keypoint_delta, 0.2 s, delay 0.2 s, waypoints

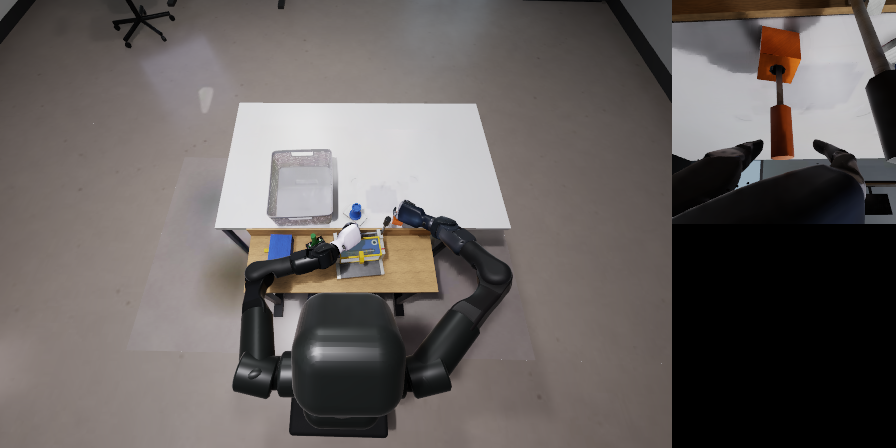R 283 974 487, 2 73 69, -100 -1 4, 45, tips -17 90 168, -19 152 180, -22 93 113, -40 97 114, -58 100 109. L 58 1024 397, -20 75 63, 95 0 31, 62, tips -12 98 158, -13 181 162, 3 107 105, 22 112 108, 41 115 108. Camera 1116, 1 92 40, 100 -1 0

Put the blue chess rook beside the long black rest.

R497463496529519475477505497t500493502i500512499 L527472571498513489494518467t500500500i500500500
